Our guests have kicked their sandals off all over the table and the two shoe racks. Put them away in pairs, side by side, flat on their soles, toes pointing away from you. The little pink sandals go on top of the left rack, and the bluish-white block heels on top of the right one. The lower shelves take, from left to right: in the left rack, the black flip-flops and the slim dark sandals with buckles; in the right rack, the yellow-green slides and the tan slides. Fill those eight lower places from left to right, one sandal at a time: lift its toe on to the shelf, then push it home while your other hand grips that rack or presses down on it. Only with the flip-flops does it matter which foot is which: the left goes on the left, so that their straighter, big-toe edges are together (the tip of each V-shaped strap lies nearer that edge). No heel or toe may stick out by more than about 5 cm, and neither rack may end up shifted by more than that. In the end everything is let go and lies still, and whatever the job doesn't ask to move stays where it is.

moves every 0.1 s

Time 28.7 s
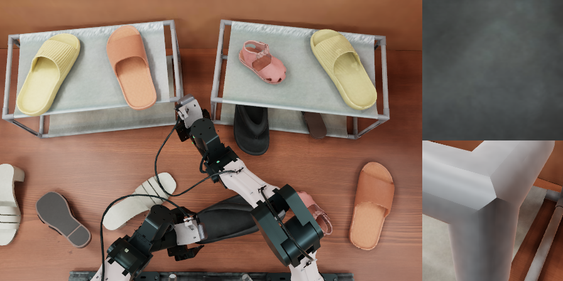C574 R478713340450533580585503552012 L490728252570570514523497403087

R500502499 L504494504
R500502500 L502497501
R500502499
R500502500
R501502500
hold
R500502499
R500502499
hold
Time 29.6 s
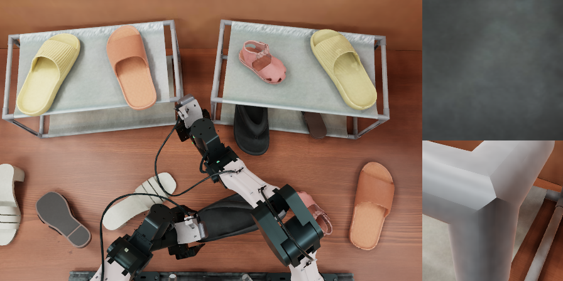C574 R478713340450533580585503552012 L490727253570570516524498403087

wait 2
L495497503500499499490
L490494507501497499490
L483490511502495499490
L479487515504494500490
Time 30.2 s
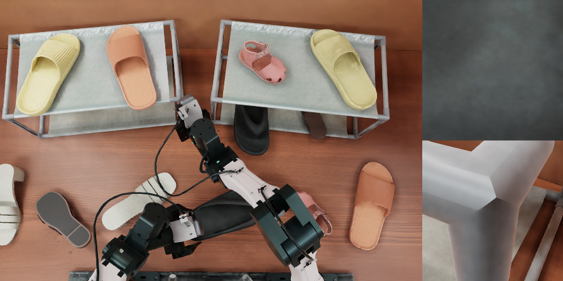C574 R478713340450533580585503552012 L486725255568570519529497404087

L472488517505492501490
L467489518505490503490
L463491518504490504490
L475493514504494503490
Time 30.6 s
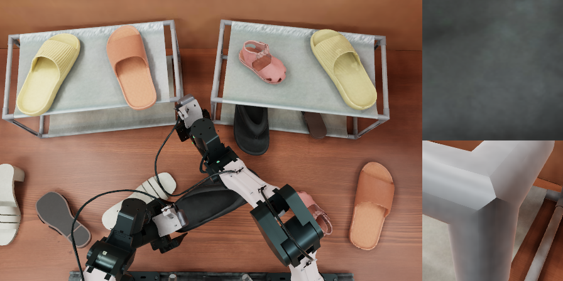C574 R478713340450533580585503552012 L475722260562573530543501410087

L477495512504495503490
L474498510502494503490
L469499512500491503490
L469498513500490502490
